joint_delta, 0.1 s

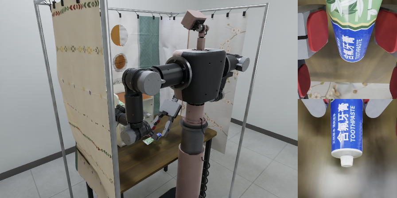R joints -84 96 89 -86 35 93 -91, 301 15 94, -3 66 -75, 100 5 0, 106. L joints -88 -92 -97 90 -39 -93 94, 299 46 59, 1 -66 -76, 100 1 0, 37. Camera -596 848 805, 72 -60 -34, -64 -77 0

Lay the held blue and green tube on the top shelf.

R500500500510499492494499 L505501502505501499498499
